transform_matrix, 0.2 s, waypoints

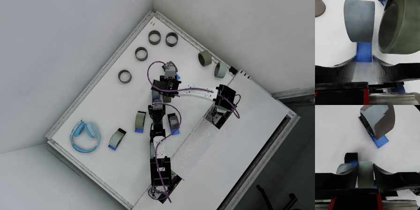R 359 -201 96, 31 -35 -88, -78 -63 -2, 48. L 342 -73 25, 58 -64 -50, -73 -68 1, 54. Camera 292 -6 1184, 4 -6 -100, -78 -62 1
right matrix: 0.549 -0.776 0.310 0.359 -0.692 -0.630 -0.352 -0.201 0.469 -0.021 -0.883 0.096; gripper: 0.048
left matrix: 0.344 -0.735 0.585 0.342 -0.357 -0.678 -0.642 -0.073 0.868 0.012 -0.496 0.025; gripper: 0.054

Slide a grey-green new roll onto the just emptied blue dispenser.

right matrix: 0.537 -0.783 0.315 0.364 -0.676 -0.622 -0.395 -0.201 0.505 -0.001 -0.863 0.102; gripper: 0.030
left matrix: 0.344 -0.735 0.584 0.342 -0.357 -0.678 -0.643 -0.073 0.868 0.012 -0.496 0.024; gripper: 0.030
